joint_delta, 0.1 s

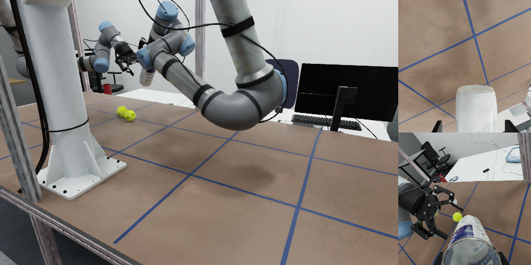R joints 35 -61 126 -64 100 60, 436 -50 401, 43 63 -64, 45 -77 -46, 76. L joints -51 -126 -97 -139 -140 -156, 490 72 330, -1 -71 -71, 90 -31 30, 88. Camera -507 -817 520, 81 44 -38, 48 -88 1

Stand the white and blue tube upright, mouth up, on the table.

R530507463437540447460 L500500500500500500499
